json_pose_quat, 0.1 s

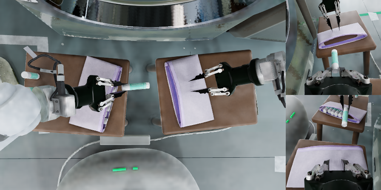R 459 -197 288, -17 68 -71, 97 25 0, 30. L 454 10 314, 15 -71 -69, -99 -5 -16, 18. Camera 452 -2 956, -3 -6 -100, 0 -100 6
{"right": {"position": [0.459, -0.197, 0.288], "rotation": [0.300, -0.567, -0.731, -0.234], "gripper": 0.030}, "left": {"position": [0.454, 0.010, 0.314], "rotation": [0.213, 0.646, -0.655, 0.329], "gripper": 0.018}}

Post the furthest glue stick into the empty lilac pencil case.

{"left": {"position": [0.455, -0.007, 0.299], "rotation": [0.246, 0.666, -0.612, 0.349], "gripper": 0.000}}
